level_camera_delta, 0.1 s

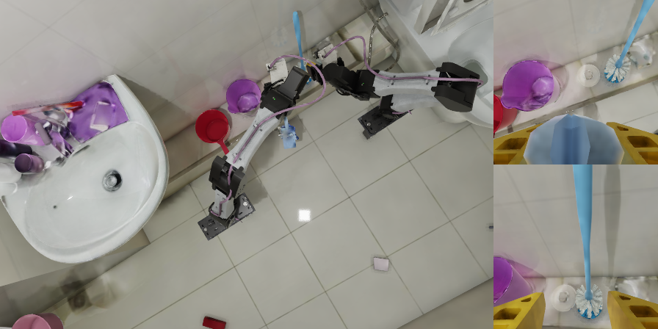R 36 1287 470, -53 49 69, 82 11 56, 43. L -89 1237 375, -17 82 55, 97 5 22, 38. Camera 1665, -16 98 9, 99 16 0

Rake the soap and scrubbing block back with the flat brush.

R503482515502485493501 L532502480503516493462
